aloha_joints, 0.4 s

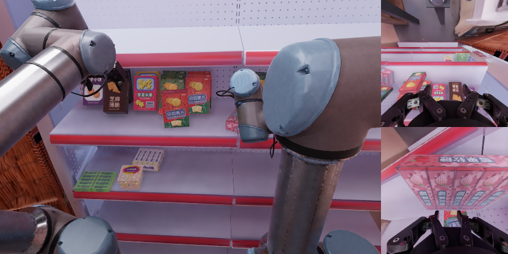R joints 100 -88 127 -174 -115 23, 553 -165 50, 72 -31 -62, 39 92 1, 52. L joints 71 -126 113 -104 -82 -15, 377 332 206, 48 -1 -88, 2 100 -1, 87. Camera -344 -3 540, 83 10 -54, 9 -99 -4
[1.244, -2.204, 1.972, -1.809, -1.427, -0.270, 1.00, 1.740, -1.538, 2.208, -3.044, -1.999, 0.400, 0.60]

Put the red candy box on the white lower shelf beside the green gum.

[1.244, -2.204, 1.972, -1.809, -1.427, -0.270, 1.00, 1.760, -1.589, 2.222, -2.947, -1.997, 0.432, 0.60]
